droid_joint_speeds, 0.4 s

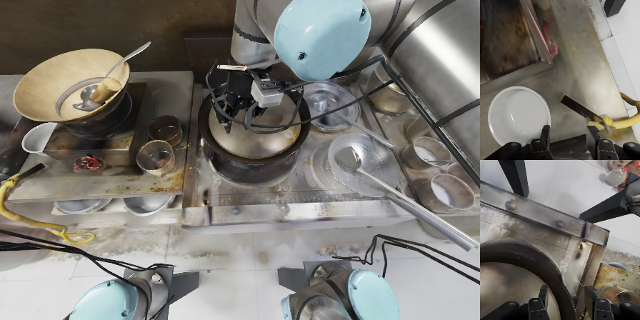R joints 107 -95 87 -82 -80 -3, 379 -3 381, -6 16 -99, -33 93 17, 45. L joints 130 -72 83 -106 -98 -30, 430 788 246, 16 -5 -99, -93 34 -17, 45. Camera 80 4 753, 48 -3 -88, -4 -100 1

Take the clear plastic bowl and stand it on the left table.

[0.00, 0.00, 0.00, 0.00, 0.00, 0.00, 0.48, 0.00, 0.00, 0.00, 0.00, 0.00, 0.00, 0.48]
